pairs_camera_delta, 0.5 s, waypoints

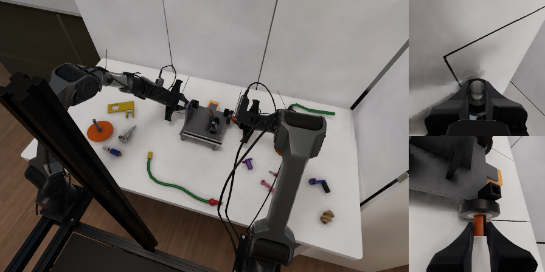R 130 -64 973, -51 -14 85, 30 -95 2, 20. L -77 -127 1021, 61 16 77, 29 -96 -3, 20. Camera 799, 0 -57 -82

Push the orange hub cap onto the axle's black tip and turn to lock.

R: position x=+2 y=+0 z=+1 rotation rx=-0.3 ry=+0.3 rz=+0.3 grip=+15 | L: position x=+0 y=+1 z=+0 rotation rx=+0.1 ry=+0.0 rz=+0.1 grip=+15
